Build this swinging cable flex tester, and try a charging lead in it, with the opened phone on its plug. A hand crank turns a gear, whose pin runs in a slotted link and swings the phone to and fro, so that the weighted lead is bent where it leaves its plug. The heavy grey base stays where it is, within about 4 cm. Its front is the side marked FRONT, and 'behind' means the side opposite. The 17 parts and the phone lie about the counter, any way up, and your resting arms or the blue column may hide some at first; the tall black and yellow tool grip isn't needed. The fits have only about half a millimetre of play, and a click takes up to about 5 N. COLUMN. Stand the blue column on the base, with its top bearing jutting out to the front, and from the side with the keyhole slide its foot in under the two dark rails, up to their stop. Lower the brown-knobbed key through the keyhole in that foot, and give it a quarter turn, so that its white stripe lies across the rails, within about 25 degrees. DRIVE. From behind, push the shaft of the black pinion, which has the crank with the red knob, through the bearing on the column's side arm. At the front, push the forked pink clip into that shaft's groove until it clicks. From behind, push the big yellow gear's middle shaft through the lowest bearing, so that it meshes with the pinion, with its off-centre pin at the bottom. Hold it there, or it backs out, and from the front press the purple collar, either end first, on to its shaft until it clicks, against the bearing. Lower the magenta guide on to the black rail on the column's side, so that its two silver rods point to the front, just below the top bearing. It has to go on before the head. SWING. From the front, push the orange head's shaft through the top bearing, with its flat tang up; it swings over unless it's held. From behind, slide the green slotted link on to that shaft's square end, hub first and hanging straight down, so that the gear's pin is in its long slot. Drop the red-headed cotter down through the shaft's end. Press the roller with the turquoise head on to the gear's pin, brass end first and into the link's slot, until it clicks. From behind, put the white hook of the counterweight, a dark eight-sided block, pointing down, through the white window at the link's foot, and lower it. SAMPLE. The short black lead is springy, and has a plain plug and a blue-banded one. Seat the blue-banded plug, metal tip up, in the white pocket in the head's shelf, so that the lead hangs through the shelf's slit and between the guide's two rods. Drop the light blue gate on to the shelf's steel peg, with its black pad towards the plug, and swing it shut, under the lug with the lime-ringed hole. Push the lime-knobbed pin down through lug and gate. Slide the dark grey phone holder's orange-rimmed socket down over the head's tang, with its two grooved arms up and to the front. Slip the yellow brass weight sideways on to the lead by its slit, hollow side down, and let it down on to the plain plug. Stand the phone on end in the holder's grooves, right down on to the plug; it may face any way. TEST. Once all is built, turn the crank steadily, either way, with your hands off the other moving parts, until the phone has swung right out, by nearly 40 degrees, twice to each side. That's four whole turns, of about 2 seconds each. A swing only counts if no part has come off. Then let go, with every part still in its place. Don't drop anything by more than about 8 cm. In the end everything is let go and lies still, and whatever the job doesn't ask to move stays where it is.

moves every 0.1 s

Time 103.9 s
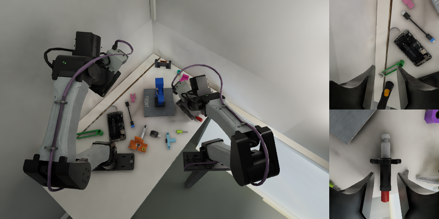C562 R529700356475587543568484572038 L443650353504586550578528445036

R500510504
R500510504
R500509502
R500508502
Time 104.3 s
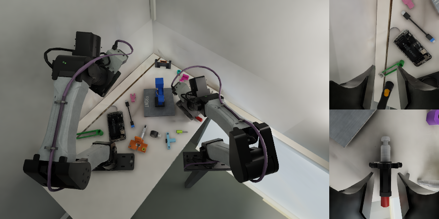C562 R529702356474586543568484572038 L443650353504586550578528445036

R500506502
R500506501
R500505500
R501505499
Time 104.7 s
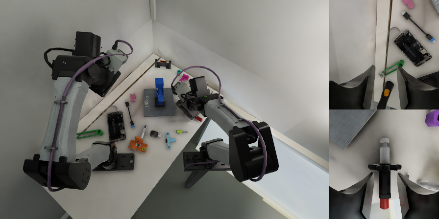C562 R528703357474586544568483572038 L443650353504586550578528445036

R501505499
R501505499
R501504499
R501502499
